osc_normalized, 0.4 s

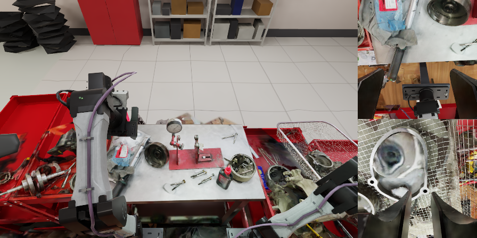R 151 -583 207, -21 -27 -94, -97 17 17, 25. L 277 268 310, 44 -2 -90, -2 -100 1, 87. Camera -93 64 829, 65 0 -76, 0 -100 0

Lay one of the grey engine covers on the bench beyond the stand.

[-0.009, -0.011, -0.064, 0.049, 0.020, 0.005, 0.41, 0.000, 0.000, 0.000, 0.000, 0.000, 0.000, -1.00]
